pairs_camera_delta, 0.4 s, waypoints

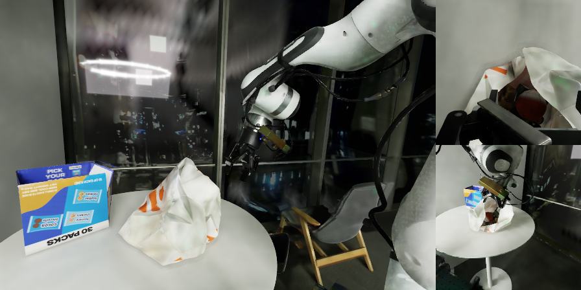R 53 108 691, -42 90 -10, -64 -37 -67, 87. Camera 452, 5 -99 -15

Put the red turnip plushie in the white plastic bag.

position x=-1 y=-1 z=+2 rotation rx=+0.1 ry=+0.2 rz=+0.1 grip=+1
